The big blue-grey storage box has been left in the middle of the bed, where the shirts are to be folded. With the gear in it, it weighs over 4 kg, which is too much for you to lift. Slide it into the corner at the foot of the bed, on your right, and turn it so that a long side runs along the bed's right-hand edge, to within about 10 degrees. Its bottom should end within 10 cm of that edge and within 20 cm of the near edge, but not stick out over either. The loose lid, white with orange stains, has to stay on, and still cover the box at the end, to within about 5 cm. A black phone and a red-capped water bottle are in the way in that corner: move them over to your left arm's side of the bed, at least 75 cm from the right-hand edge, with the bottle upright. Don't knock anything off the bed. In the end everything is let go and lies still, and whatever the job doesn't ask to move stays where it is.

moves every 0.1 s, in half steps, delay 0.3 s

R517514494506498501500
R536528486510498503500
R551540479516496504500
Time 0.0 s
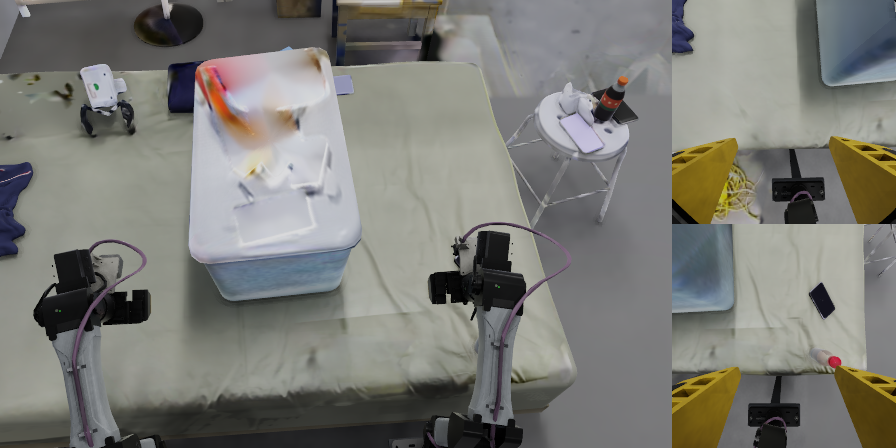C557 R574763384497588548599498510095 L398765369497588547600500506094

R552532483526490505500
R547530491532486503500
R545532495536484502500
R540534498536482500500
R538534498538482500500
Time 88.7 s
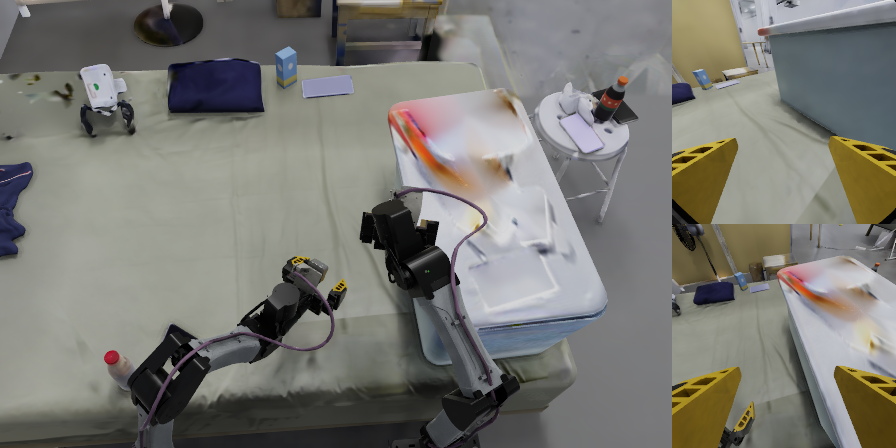C557 R540738408509554584599501488094 L505793407555519581583502444094

R518482468502506496500
R518480466502506496500
R517484470502506496500
R519486476502506496500
R516486480502506496500
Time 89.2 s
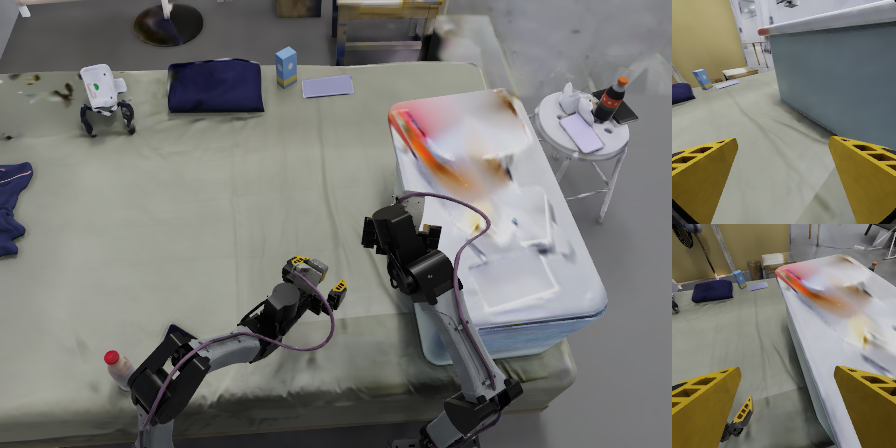C557 R541738405510555583599500488094 L505793407555519581583502444094

R516488482
R514490483
R514490485
R511488487
R509488491
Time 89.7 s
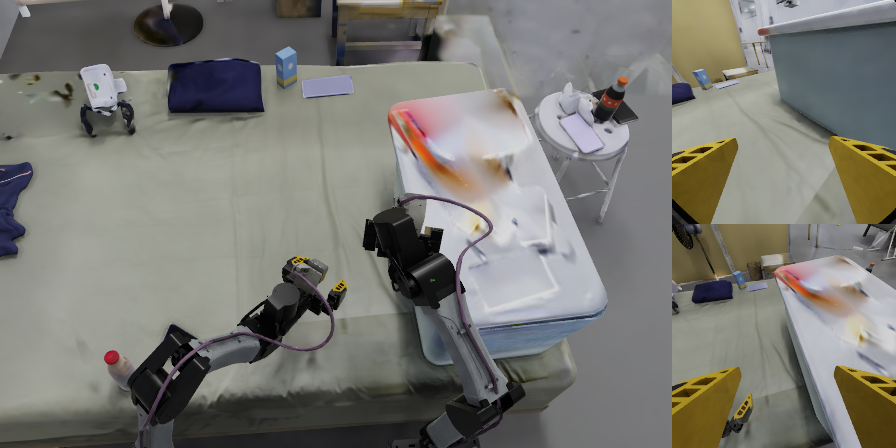C557 R541737403511554583599500487094 L505793407555519581583502444094

R507490495
R502496498
hold
hold
hold
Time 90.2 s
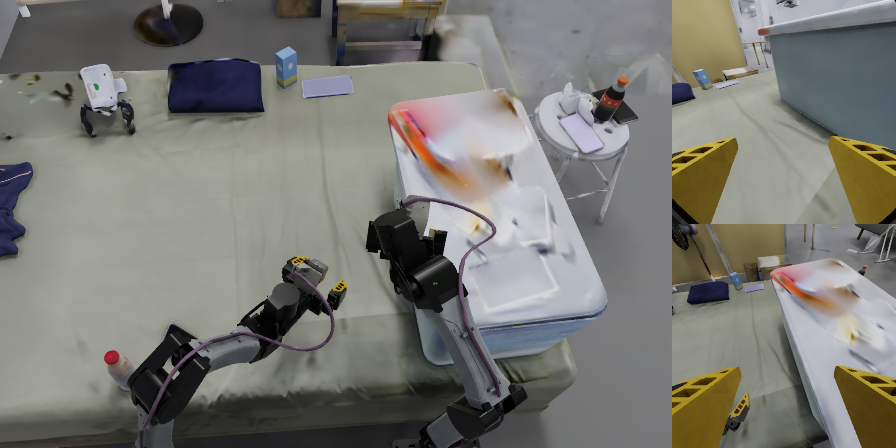C557 R543735401513554583599498485094 L505793407555519581583502444094

hold
hold
hold
hold
hold
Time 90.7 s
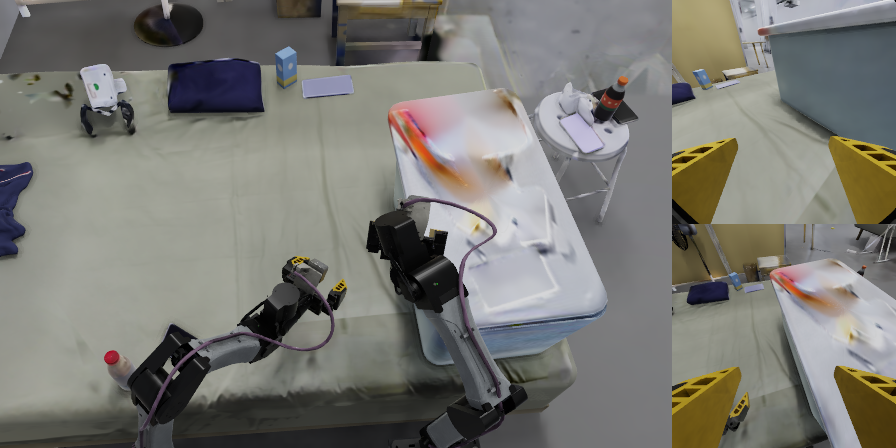C557 R543735401514554583599498485094 L504793407555519581583502444094

hold
hold
hold
hold
hold
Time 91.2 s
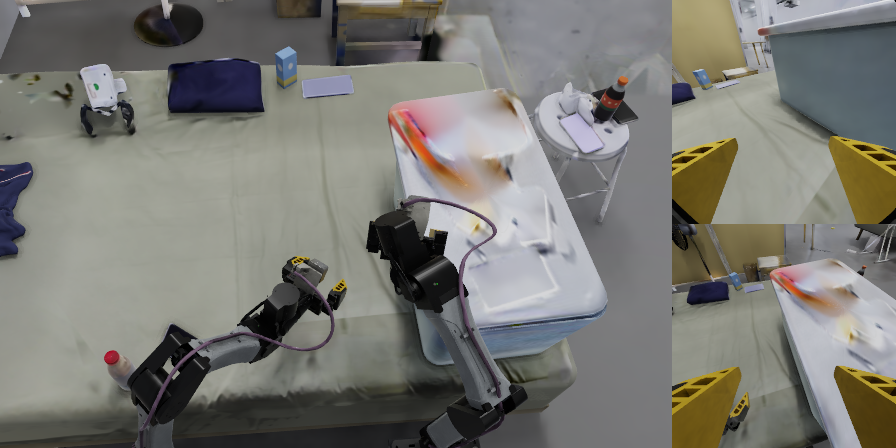C557 R543735401514554583599498485094 L504793407555519581583502444094

hold
hold
hold
hold
